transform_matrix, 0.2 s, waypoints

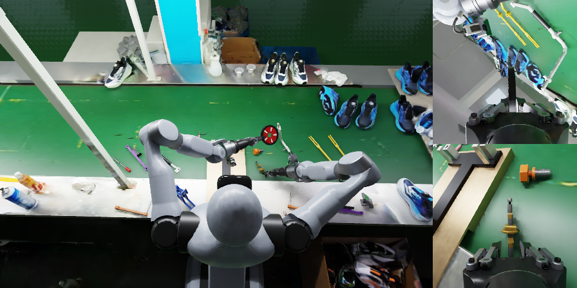R 460 -227 4, 31 58 -75, 45 -79 -42, 33. L 541 -185 266, 47 -86 -17, 51 43 -75, 12. Camera -192 33 1330, 54 2 -84, 3 -100 -1
right matrix: 0.836 0.451 0.312 0.460 0.207 -0.786 0.582 -0.227 0.508 -0.422 -0.751 0.004; gripper: 0.033
left matrix: -0.720 0.508 0.473 0.541 -0.265 0.429 -0.863 -0.185 -0.641 -0.747 -0.175 0.266; gripper: 0.012

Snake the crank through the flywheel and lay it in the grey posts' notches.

right matrix: 0.837 0.448 0.315 0.461 0.204 -0.788 0.580 -0.227 0.509 -0.421 -0.751 0.003; gripper: 0.028
left matrix: -0.719 0.508 0.475 0.541 -0.266 0.429 -0.863 -0.185 -0.642 -0.747 -0.173 0.266; gripper: 0.000
